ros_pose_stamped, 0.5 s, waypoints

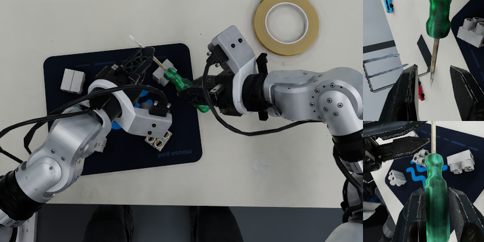R 279 -35 99, 18 77 -62, 56 -59 -58, 24. L 323 32 103, 70 -49 -51, -40 32 -86, 33. Camera 143 4 728, 14 -4 -99, -1 -100 4
right_pose: {position: {x: 0.2791, y: -0.0354, z: 0.0993}, orientation: {x: -0.868, y: -0.232, z: -0.206, w: 0.387}}
right_gripper: {position: 0.0237}
left_pose: {position: {x: 0.3226, y: 0.0318, z: 0.1026}, orientation: {x: -0.388, y: 0.777, z: -0.435, w: 0.236}}
left_gripper: {position: 0.0325}

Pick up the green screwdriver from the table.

right_pose: {position: {x: 0.2796, y: -0.0358, z: 0.0990}, orientation: {x: -0.868, y: -0.232, z: -0.207, w: 0.387}}
right_gripper: {position: 0.0000}
left_pose: {position: {x: 0.3338, y: 0.0247, z: 0.0932}, orientation: {x: -0.391, y: 0.776, z: -0.434, w: 0.238}}
left_gripper: {position: 0.0321}
